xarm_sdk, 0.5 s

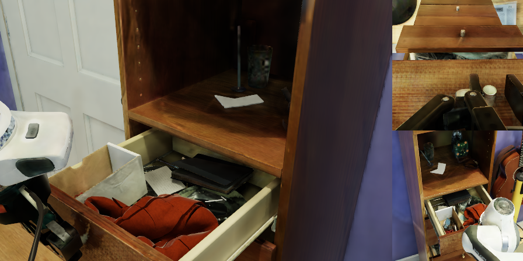R 336 -33 -66, 35 6 -94, -10 99 2, 29. Camera 183 -435 306, 63 64 -45, 71 -70 0
arm.set_servo_cartesian([336.5, -32.8, -66.3, 178.5, 20.6, -174.7])
arm.set_gripper_position(277)

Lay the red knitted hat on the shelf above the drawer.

arm.set_servo_cartesian([328.6, -35.7, -66.8, 180.1, 19.7, -174.3])
arm.set_gripper_position(271)
